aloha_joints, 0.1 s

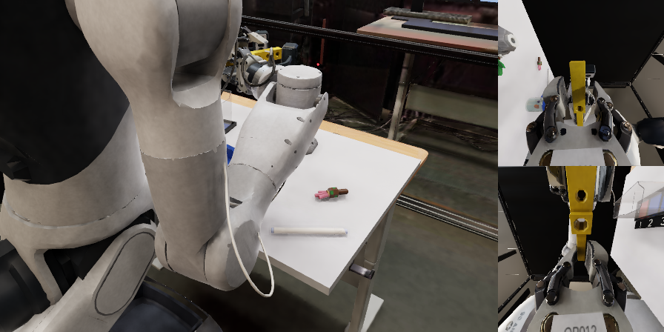R joints -92 -80 82 -113 7 21 60, 390 14 237, 35 94 1, 0 1 -100, 14. L joints 39 -69 -32 -52 -55 -13 -71, 492 -10 240, -6 -100 0, 0 0 100, 47. Camera -253 -539 490, 67 52 -53, 61 -79 0
[0.674, -1.212, -0.558, -0.902, -0.968, -0.229, -1.240, 0.38, -1.610, -1.404, 1.439, -1.965, 0.129, 0.364, 1.039, 0.11]

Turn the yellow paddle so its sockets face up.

[0.676, -1.203, -0.562, -0.899, -0.972, -0.232, -1.253, 0.38, -1.609, -1.404, 1.439, -1.966, 0.128, 0.364, 1.038, 0.00]
